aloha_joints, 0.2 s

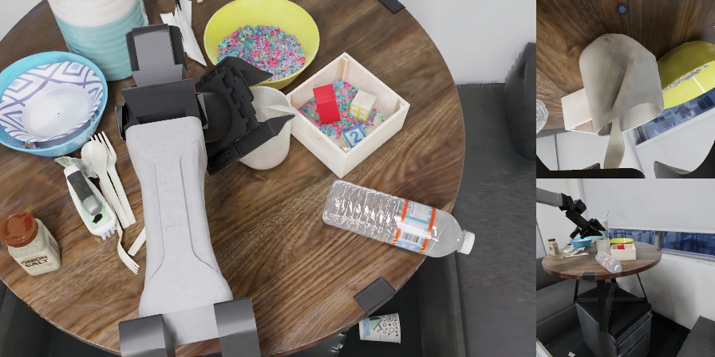R joints 7 142 133 -50 35 -111, 601 -56 149, 49 -52 -70, 86 40 31, 58. Camera 147 -11 761, 48 -4 -87, -7 -100 0
[0.127, 2.475, 2.326, -0.879, 0.619, -1.935, 0.79]

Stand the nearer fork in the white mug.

[0.148, 2.386, 2.275, -0.905, 0.636, -1.906, 0.78]
